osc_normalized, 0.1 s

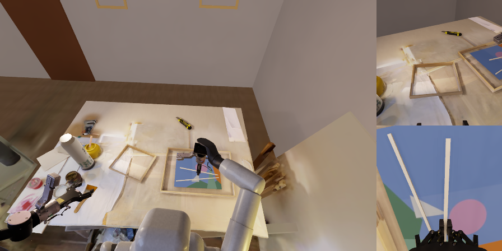R 487 -126 52, -1 0 -100, 99 -16 -1, 4. L 256 435 265, 77 -30 -57, -37 -93 -1, 71. Camera -44 -60 1093, 66 2 -75, 5 -100 2

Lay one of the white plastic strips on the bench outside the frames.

[-0.087, 0.016, 0.000, 0.000, -0.001, 0.010, 1.00, 0.000, 0.000, 0.000, 0.000, 0.000, 0.000, -1.00]
